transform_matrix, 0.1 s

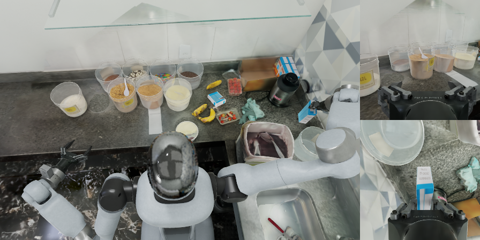R 401 -751 438, 45 -14 -88, 29 96 -1, 29. L 301 462 371, 89 -38 -26, -40 -92 -1, 102. Camera -187 -7 1390, 50 -3 -86, -6 -100 0
right matrix: -0.846 0.289 0.447 0.401 0.250 0.957 -0.144 -0.751 -0.470 -0.010 -0.883 0.438; gripper: 0.029
left matrix: 0.238 -0.396 0.887 0.301 -0.115 -0.918 -0.379 0.462 0.964 -0.012 -0.264 0.371; gripper: 0.102

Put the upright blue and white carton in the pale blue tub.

right matrix: -0.764 0.502 0.406 0.346 0.442 0.865 -0.238 -0.765 -0.471 -0.003 -0.882 0.440; gripper: 0.018
